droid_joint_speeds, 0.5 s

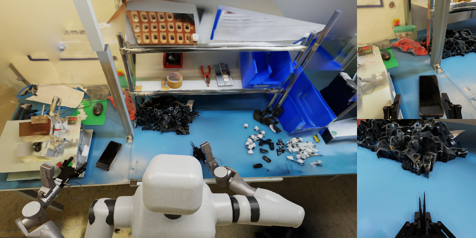R joints -1 60 -46 -121 45 7 -24, 403 -133 11, 79 42 -44, 47 -88 0, 9. L joints 50 16 -71 -122 -38 20 -66, 258 450 193, 90 -34 -27, -35 -94 -1, 70. Camera -140 -3 1133, 56 -2 -83, -2 -100 1

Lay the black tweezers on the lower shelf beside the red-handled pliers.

[0.02, 0.12, 0.10, -0.22, 0.15, 0.13, -0.07, 1.00, 0.00, 0.00, 0.00, 0.00, 0.00, 0.00, 0.00, 0.00]
